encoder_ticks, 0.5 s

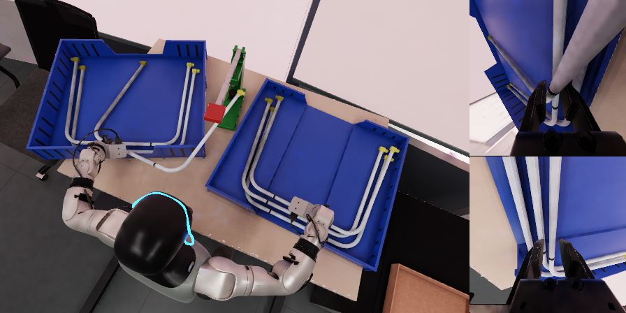R joints -37 -65 13 27 -29 -4 78, 307 -345 65, 24 -7 -97, 97 -5 24, 25. L joints 6 59 20 20 30 -5 -39, 244 444 38, 63 26 -73, -67 -30 -68, 17. Camera 20 -142 964, 38 14 -92, 43 -90 4
1622,1310,2196,2358,1717,1997,2937,25,2118,2725,2280,2273,2388,1990,1601,17

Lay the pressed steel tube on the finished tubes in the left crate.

1623,1308,2198,2357,1720,1999,2936,25,2120,2728,2283,2279,2383,1976,1599,32
